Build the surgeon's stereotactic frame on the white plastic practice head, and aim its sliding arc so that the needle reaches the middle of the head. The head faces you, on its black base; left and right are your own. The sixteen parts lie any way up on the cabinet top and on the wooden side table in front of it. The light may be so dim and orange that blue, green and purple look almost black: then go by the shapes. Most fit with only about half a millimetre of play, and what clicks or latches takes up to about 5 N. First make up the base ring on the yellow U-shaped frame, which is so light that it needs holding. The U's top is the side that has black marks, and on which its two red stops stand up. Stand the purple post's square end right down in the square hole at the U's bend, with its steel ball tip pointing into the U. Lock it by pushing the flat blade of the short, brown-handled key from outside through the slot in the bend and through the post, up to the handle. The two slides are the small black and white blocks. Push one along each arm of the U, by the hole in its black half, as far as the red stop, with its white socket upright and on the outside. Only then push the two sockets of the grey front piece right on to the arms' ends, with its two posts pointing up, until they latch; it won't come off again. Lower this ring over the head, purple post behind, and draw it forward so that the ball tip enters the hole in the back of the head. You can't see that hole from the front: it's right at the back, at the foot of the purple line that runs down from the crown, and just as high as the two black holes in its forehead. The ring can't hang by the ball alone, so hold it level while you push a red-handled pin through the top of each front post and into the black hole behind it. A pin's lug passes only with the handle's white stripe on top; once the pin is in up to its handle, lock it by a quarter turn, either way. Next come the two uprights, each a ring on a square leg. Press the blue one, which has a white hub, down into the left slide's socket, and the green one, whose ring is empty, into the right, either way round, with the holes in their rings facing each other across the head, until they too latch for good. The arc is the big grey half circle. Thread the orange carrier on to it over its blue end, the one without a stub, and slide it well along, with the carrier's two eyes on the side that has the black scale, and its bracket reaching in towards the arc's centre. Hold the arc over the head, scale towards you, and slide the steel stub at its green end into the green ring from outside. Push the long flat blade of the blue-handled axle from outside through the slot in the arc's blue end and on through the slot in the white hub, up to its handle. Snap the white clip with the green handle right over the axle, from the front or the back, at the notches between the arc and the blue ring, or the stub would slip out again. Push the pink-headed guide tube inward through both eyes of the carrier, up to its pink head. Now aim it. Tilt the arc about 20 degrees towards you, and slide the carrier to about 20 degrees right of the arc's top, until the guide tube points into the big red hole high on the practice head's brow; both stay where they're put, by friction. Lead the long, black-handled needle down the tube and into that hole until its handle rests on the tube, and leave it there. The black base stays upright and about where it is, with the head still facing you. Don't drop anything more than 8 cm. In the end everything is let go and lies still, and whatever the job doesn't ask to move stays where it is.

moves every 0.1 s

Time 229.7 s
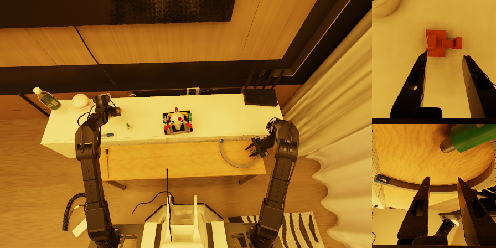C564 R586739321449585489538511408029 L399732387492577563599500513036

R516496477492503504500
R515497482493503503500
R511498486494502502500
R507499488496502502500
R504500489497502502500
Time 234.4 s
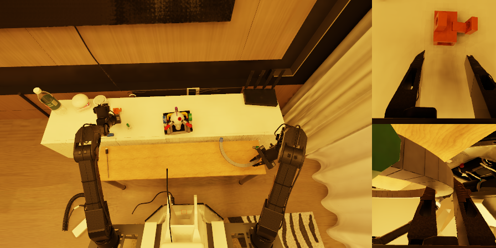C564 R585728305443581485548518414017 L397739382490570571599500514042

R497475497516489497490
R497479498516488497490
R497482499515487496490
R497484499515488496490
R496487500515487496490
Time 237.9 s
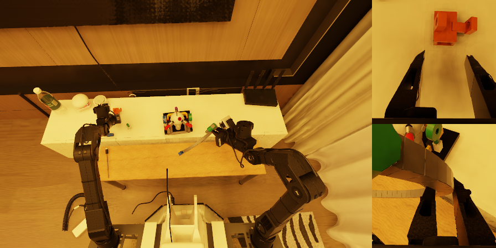C564 R534698340443550566580516557017 L397739381490570571599500514042

R474479502508499509490
R478482501507499508490
R483485501506499507490
R489489502504499504490
R492491501503500503490
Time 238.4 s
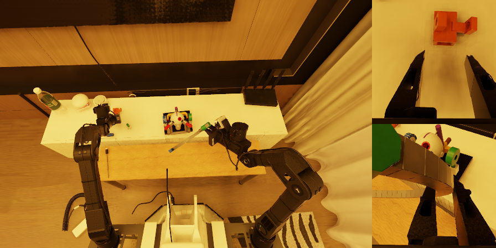C564 R525692340437538568577520560017 L397739381490570571599500514042

R493491501503501504490
R493490501503500504490
R494491501502500503490
R495492501502500503490
R495492502502501503490
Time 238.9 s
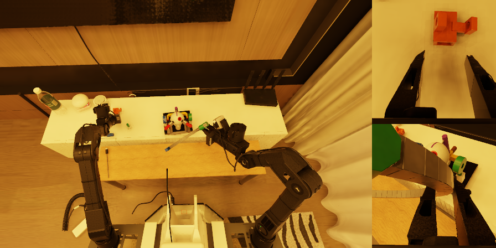C564 R521689339435532569576522561017 L397739381490570571599500514042

R495492502502501503490
R497494501
R500495501
R501496502
R501497502
R501497502
R502497502
R502498501
R501499501
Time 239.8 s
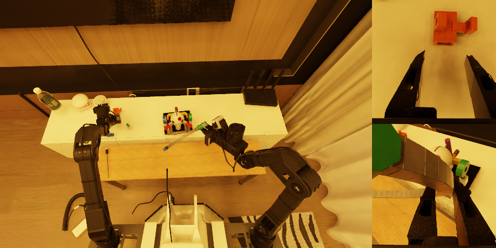C564 R520688339435531569576523561017 L397739381490570571599500514042

R501498501
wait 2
L500506506
L500512512
L500512510
L500513507
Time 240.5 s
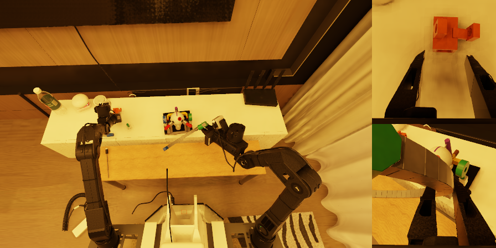C564 R520688339435531570576523561017 L396741384490570571599500514042

L500510508
L499508509499501501500
L500509507
L500508506
L500508505
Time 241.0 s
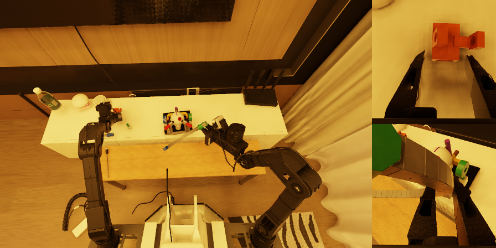C564 R520687339435530570576523561017 L396744388490570571599501514042

L500507504
L500507504
L500507504
L500506503500500500460
L501504501499500500460
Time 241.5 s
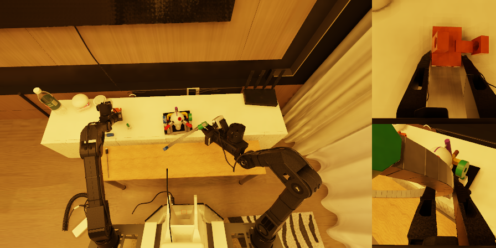C564 R520687339435530570576523561017 L396746389490570571599501514029

L501503500499500500472
L501503500500500500472
L500503500500500500472
L500502501
L500502500
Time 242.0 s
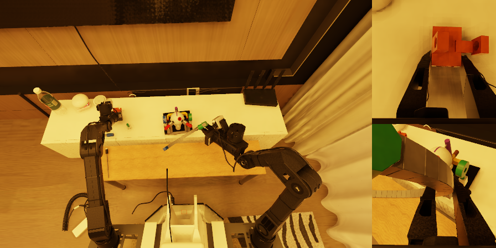C564 R520687339435530570576523561017 L396746390490570571599501513029

L500502499
L500503499
L500502500
hold
L500502499
L500502499
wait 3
L500502499
hold
R511493501501500501490 L500494499
R521485503502501503490 L500486500
R536472505503504505490 L507473499499500498490
R544465504504505505490 L513461500499501497490
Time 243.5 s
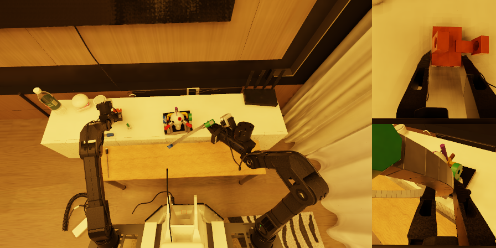C564 R528682340434527570575527560017 L397745387491574567599500513029

R543465500505504504490 L524458500500502495490
R537467497505504503490 L532460500501502492490
R532471495504503502490 L535469496499503491490
R529471491503502501490 L534474493498503492490
R528470488504503500490 L533473492498502492490
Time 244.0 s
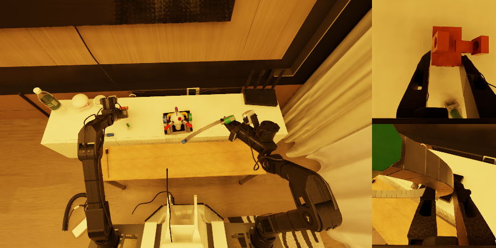C564 R543669337435521573575529559017 L412734384503579562599488511029

R526467487505503501490 L533472492498503492490
R519472491505503500490 L532472490498503492490
R515478497505503498490 L532472488497502492490
R510482499504502499490 L532472487497502492490
R499497510502502499490 L531472486497502491490
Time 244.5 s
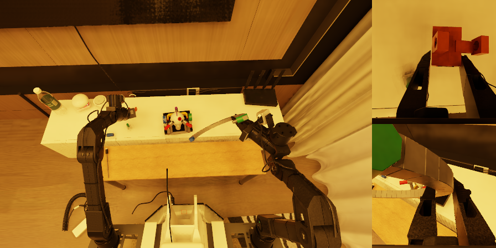C564 R550659334437517576577526558017 L427727377515583554597476510029

R488511519500501498490 L529472484497502491490
R479521524 L528473483497503492490
R474527522497498499490 L528473482497503493490
R471529518497499498490 L527473481496502493490
R469528515497498498490 L526473480496502492490
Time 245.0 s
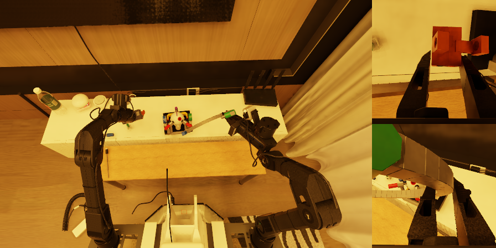C564 R544666343441519579580523555017 L441720367527586543593465510029

R467526511497497498490 L525472479496502492490
R466526509498497497490 L523472477495502493490
R464526507498497497490 L523472477495502493490
R463525503498496497490 L521472476495502493490
R463525498498496496490 L519472475495502493490
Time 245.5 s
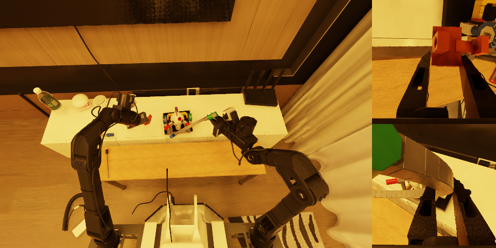C564 R530678346441525577581520556017 L452712355538587530589456513029

R463524496498496496490 L518473474495502493490
R467519496498496497490 L517473473495502493490
R472516497498497498490 L516473472494503494490
R475514498499498498490 L515473471494503494490
R483509499 L513474471493502494490
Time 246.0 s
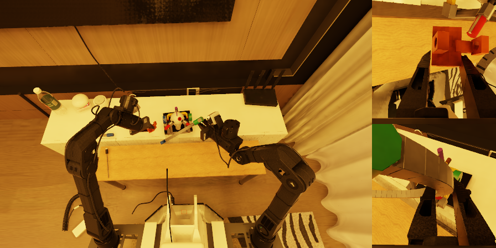C564 R517687345440531574580518557017 L462702339548586514585450517029

R491504499 L511473470493502494490
R496501500 L510474470494502495490
R497499501 L509474469493502495490
R497499501 L507475469493502495490
R498499501 L505478472494502496490
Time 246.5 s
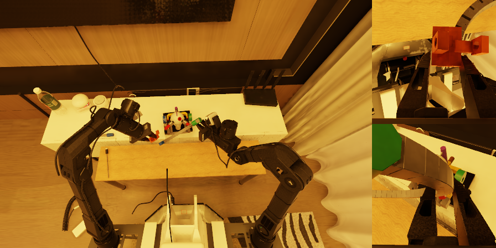C564 R515687345440531573580517558017 L467693323554584498582448523029

L504482481496502497490
L504486484496502497490
L504488486496501497490
L504490486496501497490
L503490488497501497490
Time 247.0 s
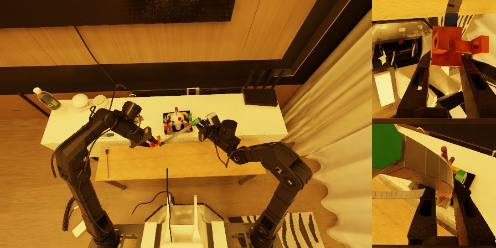C564 R515688345439531573579517559017 L469690315556582488581448526029

L502491490497501497490
L501491492
L501493495500500498490
L501495500
L502498504
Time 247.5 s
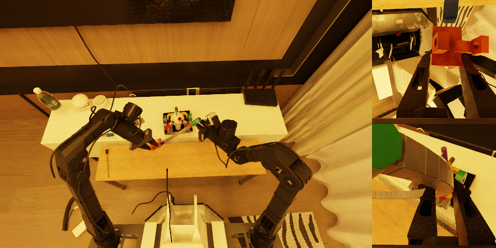C564 R515687345439531573579517559017 L470689312557581485581448526029

L502500505
L502500505
L501498504
L500496502
L500495502
L500495502
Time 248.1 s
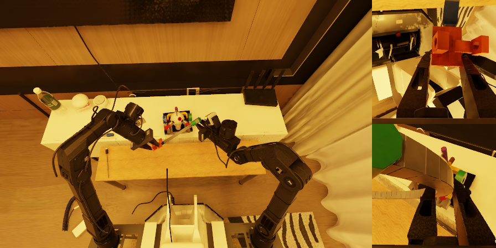C564 R515687345439531573579517558017 L470690313557580484581448527029

L499495503
L500497502
L499497501
L499497501
hold
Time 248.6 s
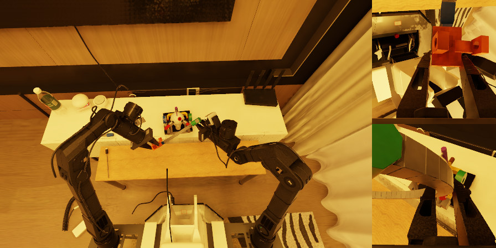C564 R515687345439531573579517558017 L470689313558580485580447527029

hold
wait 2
L501501499499499501490
L502501497498497501490
L503502498498498501490
L503503498499499500490
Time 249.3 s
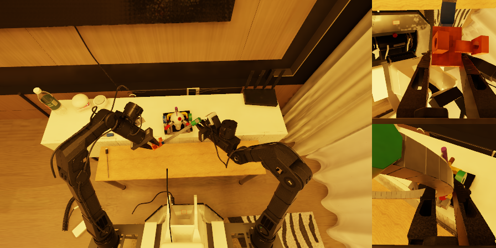C564 R515687345439531573579517558017 L471689313558580486580447530029

L502503499
L501503499
hold
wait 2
L500502499499499501490
L501502501
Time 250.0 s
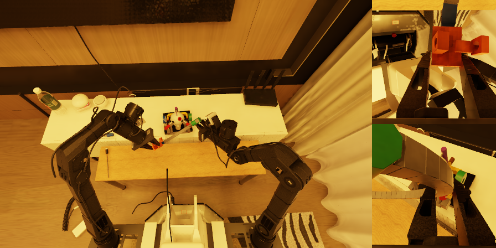C564 R515687345439531573579517558017 L471690313558580486579448531029

L501502502
L502502502
L502503502
L502504503499499502490
L503504504
L503504503
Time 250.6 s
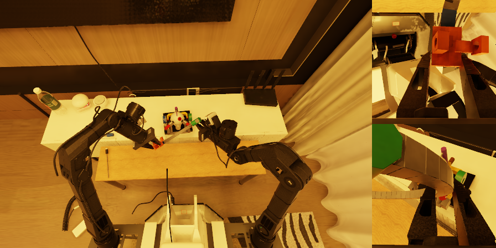C564 R515687345439531573579517558017 L472691314557581486580449532029

L502504503499500501490
L501502502
L501502501
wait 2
L500503500
L500505501
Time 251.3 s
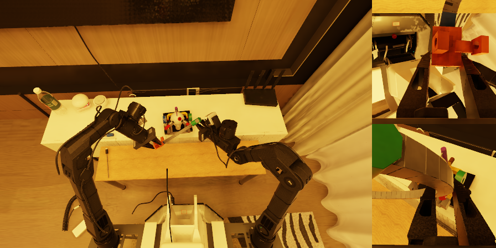C564 R515687345440531573579517558017 L472692315557581486580450532029

R499500500 L501506502
R499499499 L502506502
L502506503
L502505504
L502505504500500500490
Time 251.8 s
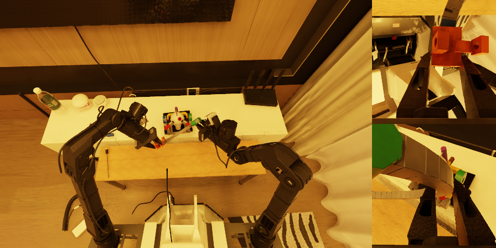C564 R515687345440531573580517558017 L473693316556581486580450532029

R499498499 L501505503501501498490
L501505503502502497490
L501506503502501497490
R498499500 L501506503502501496490
R498499500 L501506503503502496490
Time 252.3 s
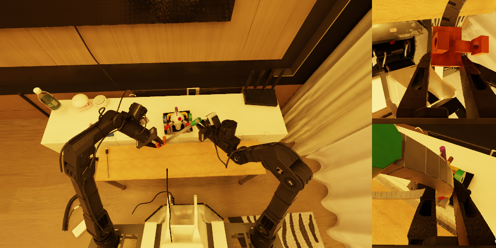C564 R515687345440532574580516558017 L474696318561578487578444528029

L501506504503502495490
L501505504504503494490
L500503502502501496490
hold
R501501500
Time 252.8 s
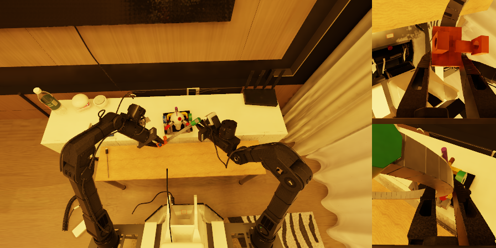C564 R515687344440531574580517558017 L475697319565575488575438524029

R502502501
R502502501
R502502501
R502502501
R501502501
R501502500
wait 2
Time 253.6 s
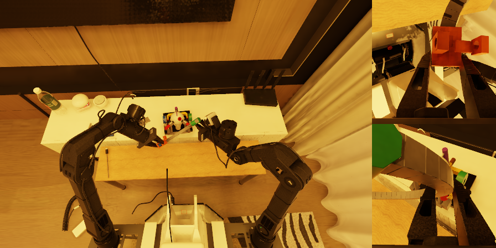C564 R514687344439531573579517559017 L475697319565575488575438524029

L501502501502502498507
L501504503504503496500
L501505504504503495500
L502506504504503495500
L503506505504503495500
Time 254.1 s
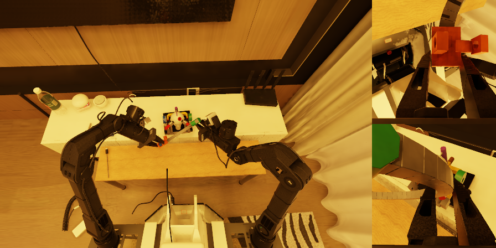C564 R515688345440531574580516558017 L475699320570571489571432518030

L503506505504503495500
L504505506504502495500
L504506506504502495500
L503504505503502496500
R498499499 L503502504
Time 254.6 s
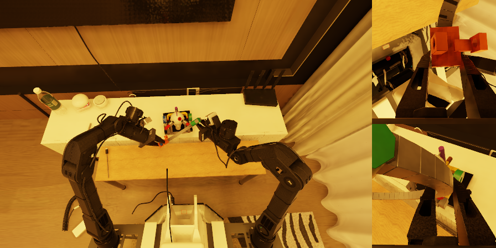C564 R516688345441531574580516557017 L476701321574566490567427513030

R498499499 L503501503502500499507
R498499499 L502501503
R498499499 L502501503
R498499499 L502500503
R498499499 L502500503
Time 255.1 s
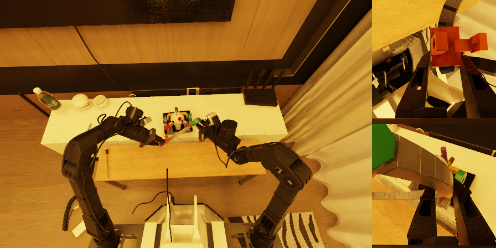C564 R515687345440531574580517558017 L476701321574566491567426511030

hold
hold
hold
hold
hold
hold
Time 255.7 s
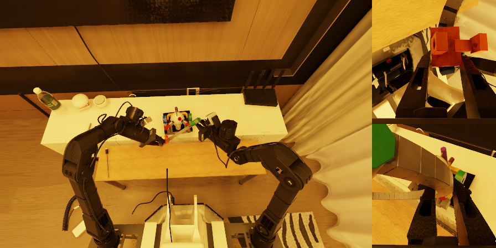C564 R515687345440531574580517558017 L476701321574566491567426512030

L500500500500500500514
L500500500500500500513
L500500499499501500507
R502500501
R502500501
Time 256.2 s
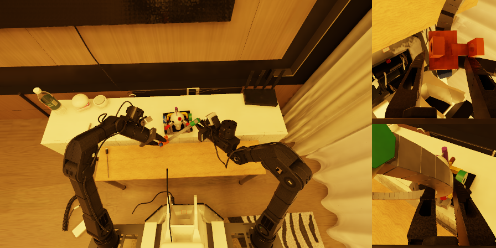C564 R515687344439531573579517558017 L477701322575566491567426511042

R502500501
R502500501 L494495499
L488490500
L481482501500499502500
L476475500500498503500
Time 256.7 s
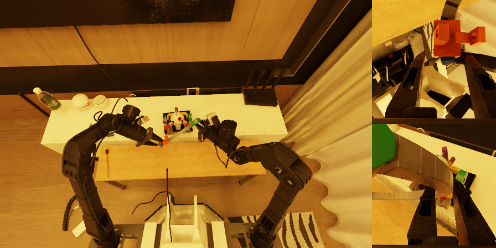C564 R515687344439531573579517558017 L472698321573567488568428513042

R498498498502497500490 L486475487499495505488
R496496495504495500490 L499480474497493509488
R497496495504495500490 L506485468496495508493
R495495492506493500490 L507490467497493506500
R493493489509490500490 L507494464498489506500
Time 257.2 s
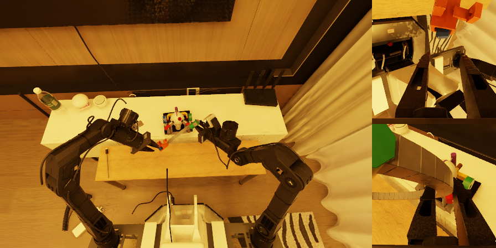C564 R512685341432525569572512568017 L471691310564577495575440528031

R495494490507492500490 L506495468499492504500
R496495490507493500490 L505496472500492501500
R495494489508492499490 L504500477500489501500
R496494490507492500490 L504500475500491500500
R498497494504496500490 L502499485501495499500
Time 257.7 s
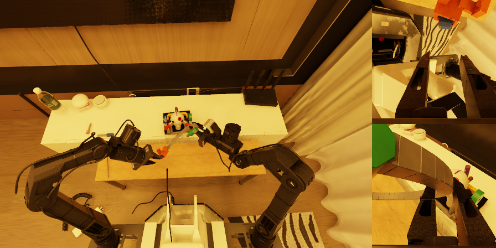C564 R509682336423517561562503578017 L473690298561579505571443541031

R499497494504496500490 L503502489500497499500
R497496491506494500490 L503505492500495499500
R498495491506494500490 L504505490500496499500
R499496493505496500490 L502504492500496499500
R500498495503498500490 L502501495
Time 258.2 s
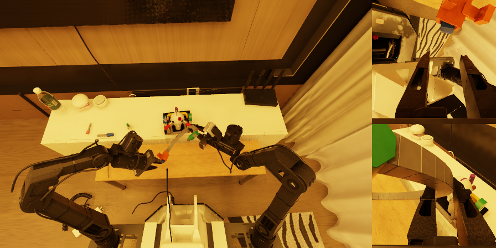C564 R508679333418511556556495583017 L475693295561579509567443547031

R499498495503497500490 L500500498
R498498493504496500490
R498497493504496500490
R499498495503497500490
R500499497
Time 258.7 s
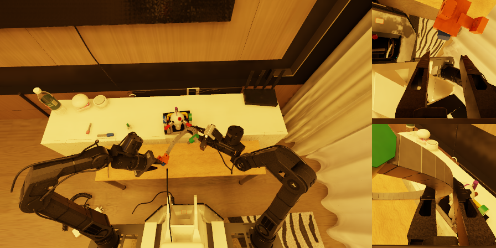C564 R507678330415508552551491586017 L475693294561579509567443547031

hold
hold
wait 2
L504506499
L509511498499499500500
L510514497
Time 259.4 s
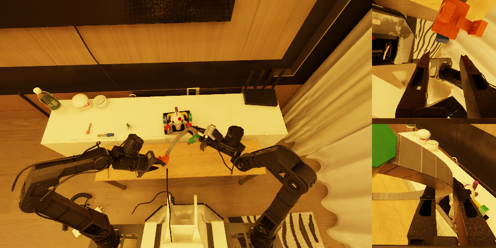C564 R507678330415508551551490586017 L476694294562578511566441548031

L510515497
L508513499
L507511500
L504507500499501500490
L502504499499501501490
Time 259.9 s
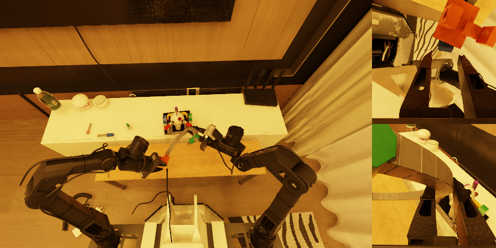C564 R507678330415508551551490586017 L479698294562578509566442548024

L500502500500500501495
L501502500
L501502500
L501502500
L501502503502502499500
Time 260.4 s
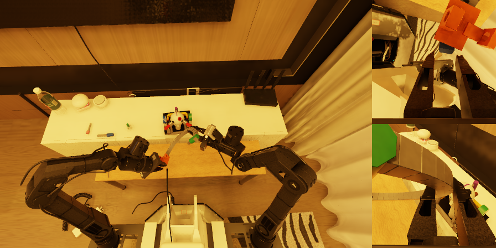C564 R507678330415508551551490586017 L479699294561578509566442548021

L501502506505503497500
L500504508506504497500
L499505508506504497500
L499505509506504497500
L499504509507504497500
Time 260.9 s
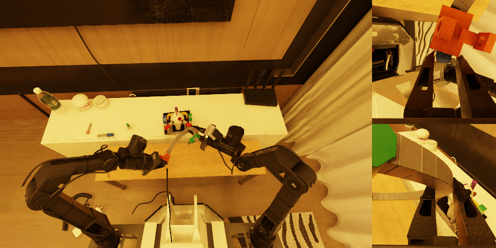C564 R508678330415508552551489585017 L480700297567573511566434535021

L500504509507503497500
L500504509507504497500
L500504509507504497500
L501504510507503497500
L501502507504502498500
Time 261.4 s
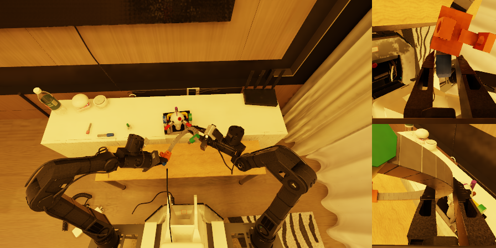C564 R508678331415508552551489585017 L480702301572568514565427522021

L501502506503502498500
L501502508505503498500
L501502508505502498500
L501502508505502498500
L501502508506504497500
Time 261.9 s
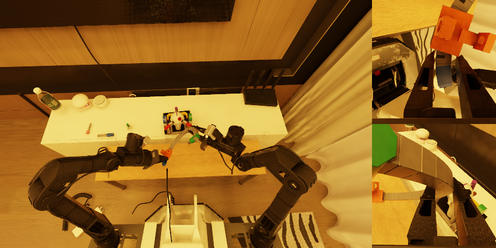C564 R508678331415508552551490585017 L481703303575564515563423512021

L501501507504502498500
L501501505
L501500502
L500500502
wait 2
L502501505504502498500
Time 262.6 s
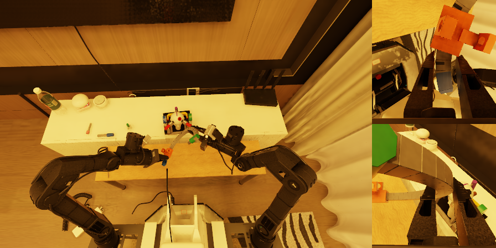C564 R508678330415508552551490585017 L481703305576563516562422508021

L504503507507504496500
L505504512510507495500
L505503516512509494500
L506503518513509494500
L506501519514509494500
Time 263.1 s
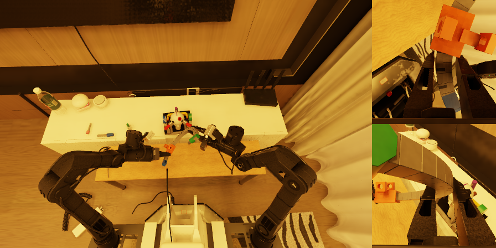C564 R508678330415508552551490585017 L484705310584552514554417483021

L507499519514509493500
L508499519514509493500
L509497518514509493500
L509496518514509494500
L509495518514509494500
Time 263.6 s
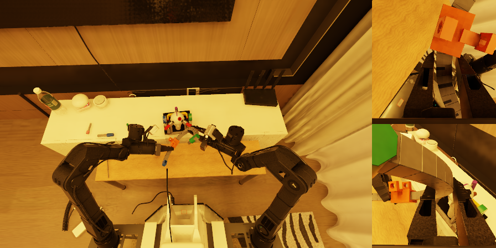C564 R508678330415508552551490585017 L488704317591540510540419457021

L510493517514509493500
L511493516514509493500
L511492515514510493500
L511491514514510493500
L511490514514510493500
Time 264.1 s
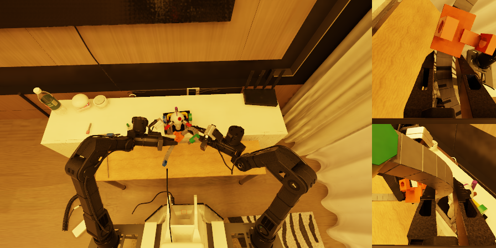C564 R508678330415508552551490585017 L494701324597525500518431430021

L512489512514510493500
L512488511513510493500
L512487510513510493500
L512486509514510493500
L512485508514510493500
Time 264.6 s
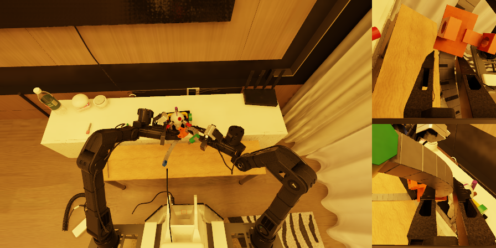C564 R508678330415508552551490585017 L499696329598516488497450414021

L513484506513510493500
L509489503507506496500
L504494501502502498500
L501496499
L501497499
